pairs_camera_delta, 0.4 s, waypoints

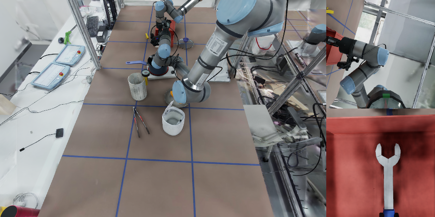R -29 -705 1675, 0 56 83, -10 82 -56, 15. L 23 -605 1221, 5 -82 57, -29 -56 -78, 56. Camera 1017, 0 -57 -82

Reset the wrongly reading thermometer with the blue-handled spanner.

R: position x=+0 y=+13 z=+16 rotation rx=+0.0 ry=-0.1 rz=-0.1 grip=-12 | L: position x=+0 y=+0 z=+0 grip=-39
